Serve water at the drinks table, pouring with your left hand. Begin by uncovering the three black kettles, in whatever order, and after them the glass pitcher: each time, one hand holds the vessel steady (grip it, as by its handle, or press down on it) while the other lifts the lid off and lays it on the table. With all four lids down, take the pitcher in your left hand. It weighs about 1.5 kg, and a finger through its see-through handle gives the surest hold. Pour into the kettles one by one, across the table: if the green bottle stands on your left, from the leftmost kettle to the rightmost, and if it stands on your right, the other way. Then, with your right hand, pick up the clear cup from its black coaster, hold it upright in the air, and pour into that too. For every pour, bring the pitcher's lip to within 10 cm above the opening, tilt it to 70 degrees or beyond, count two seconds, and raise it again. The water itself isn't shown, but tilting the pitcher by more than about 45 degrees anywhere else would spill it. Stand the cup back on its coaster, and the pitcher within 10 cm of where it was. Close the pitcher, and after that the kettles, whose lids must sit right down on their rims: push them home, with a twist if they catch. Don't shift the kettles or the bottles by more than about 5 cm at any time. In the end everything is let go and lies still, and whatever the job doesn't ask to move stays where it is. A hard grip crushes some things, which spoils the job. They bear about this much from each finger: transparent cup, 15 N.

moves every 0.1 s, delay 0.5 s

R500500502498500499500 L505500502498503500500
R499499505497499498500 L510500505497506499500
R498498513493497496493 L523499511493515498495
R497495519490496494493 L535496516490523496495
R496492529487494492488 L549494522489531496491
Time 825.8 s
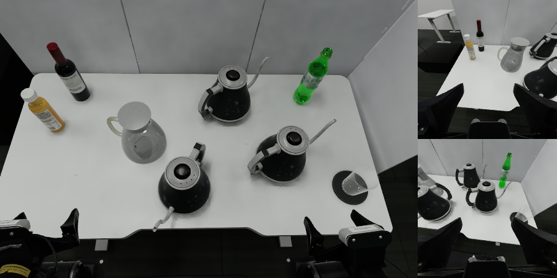C564 R573654285488551585599499515101 L419655285493556583600498509102

R494492536486492491491 L557492525489534495494
R494493542486491492486 L563492526490535495491
R493495545486490492490 L565492526492535495493
R493496549487490494486 L566492526494532496490
R492497551488490495490 L567492526497531497493
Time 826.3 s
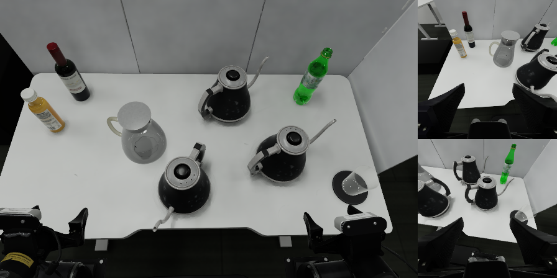C564 R572654289489561579598496517093 L426656288508565576600497492096

R492500554489489496486 L569494527499529497491
R491503557489489497490 L570497528502528498493
R491506559491489499485 L572499528505525499490
R491508561492489500489 L573501528507523499493
R492508556494490501490 L574504528509520499491
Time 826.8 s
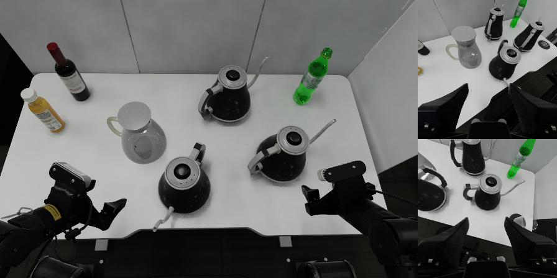C564 R570653304488577562595492529072 L449655297540574554586489451083

R493508551496491502495 L575507528510518500493
R495506537498494502500 L576508526510514498490
R497505526499495501500 L577511525510510497493
R499502514 L576515524508506495490
R500500508 L575518523507503494493
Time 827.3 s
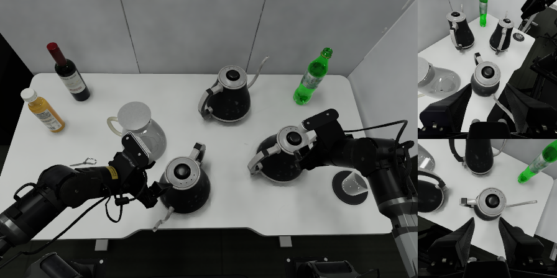C564 R566657329482588543589496546047 L480656309558575532559489420067

R500499504 L567520521505500494491
R500499503 L560521519504499494494
R501499503 L543516514503499495500
R500499503 L529512511502499497500
R500499502 L516505506
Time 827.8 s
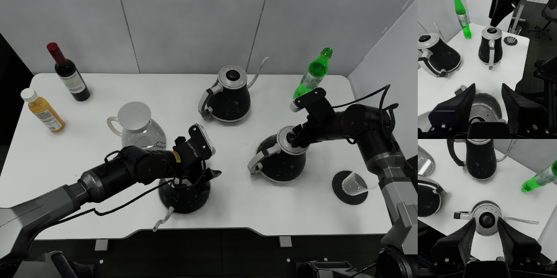C564 R564659342477589539585499553044 L511663320564571529543498410051

L509500504
L505497502
L504497501
L504497501
L504497501
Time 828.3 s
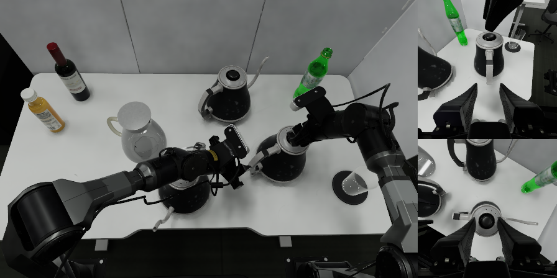C564 R564659342477589539585499553044 L530672326567567531543499410044

L503498501
hold
hold
hold
hold
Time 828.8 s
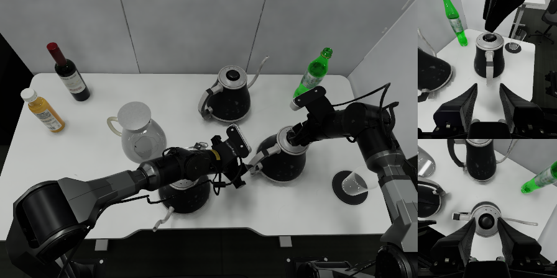C564 R564659342477589539585499553044 L531672326567567532543499410044

L502503500
L505506501
R500504500 L512513503
R500509499 L518519505
R500518500 L522521507
R500526499 L523521509
R500525499 L518515508
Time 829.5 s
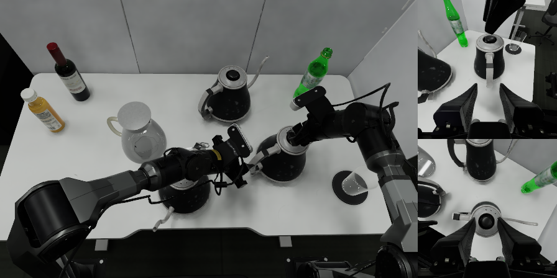C564 R564659342477589539585499553044 L532672326568566532543500410044

R500521499 L513510506
R500513499 L506505503
R500508499 L503501501
R501506498
R501505498
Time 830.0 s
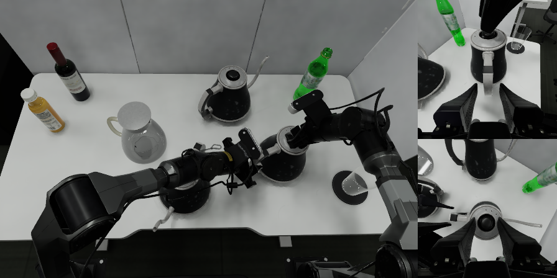C564 R563664343477589539585499553044 L539681329567566532543500410044

R500504498
R500502499
R500502499499500500460 L500500500500500499460
R500502499499500500460 L500500500500500499460
R500501499499500500471 L499500500500500500471
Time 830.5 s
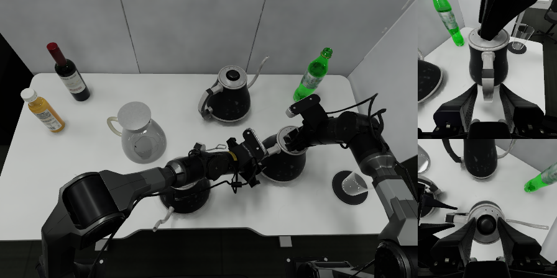C564 R564667343477589539585498553044 L542683330568566532543500410044

R500501499499500500472 L499501499500500500483
R500501499499500500472 L499501499500500500483
L499501499500500500483
R500498499
R500496499
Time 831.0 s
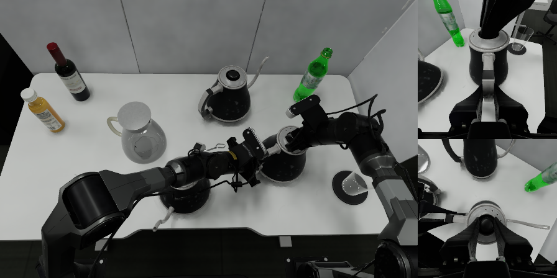C564 R564667343477589539585499553029 L542682330568566532543500410018

R500490499
R500484499
R499477500
R499470501
R499469502 L498501502
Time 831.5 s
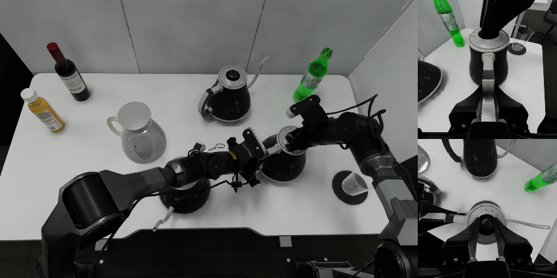C564 R564667343477589539585499553029 L542682330568565532543500410018

R499467504505500501490 L498501503
R498470504506500501490 L498502503
R498472505507500501490 L497504503
R498473505507500501490 L498504503
R497473505508500501490 L498504503
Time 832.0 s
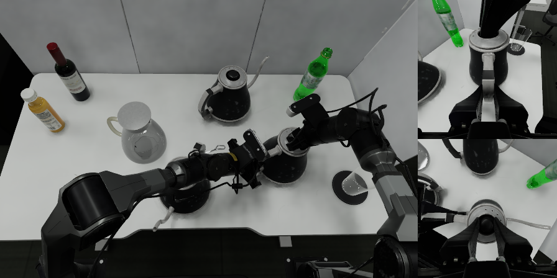C564 R564667342478591534585501553029 L543682329569565532543499410018

R497474505508500501490 L498502503
R498481504506500501490
R498489502503500501490
R499495501
hold
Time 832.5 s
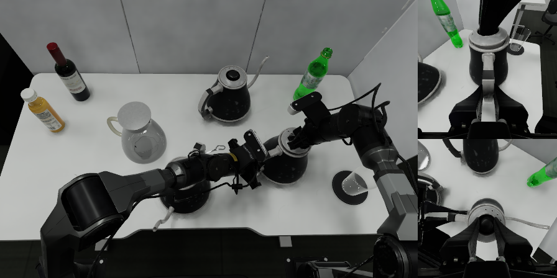C564 R564666341478592532585502552029 L543682329569565532542500409018

hold
hold
R501498506500502500490
R501495511501505501490
R504491528502512501490
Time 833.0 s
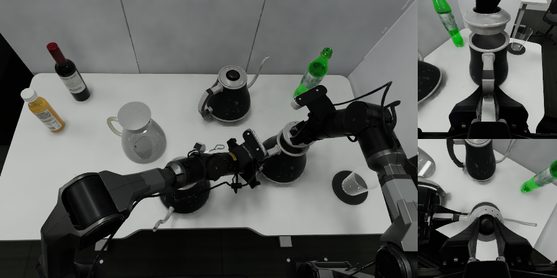C564 R564659343477589538585499552029 L542682330568565532543500410018

R507491542503517502490
R510500558503522502490
R512509568503524501490
R510530566500521500490
R509547560498517498490
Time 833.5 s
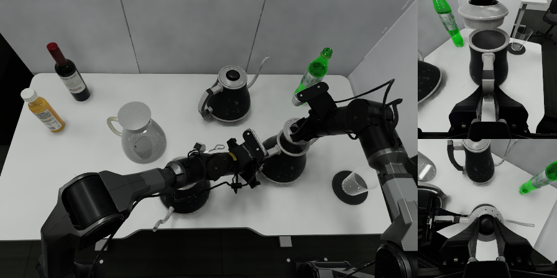C564 R564656345477588541587500550029 L542682330568565532543500410018

R506560553497513498490
R505566549497511498490
R504568545499510499490
R503568543501510499490
R503561534502507499490
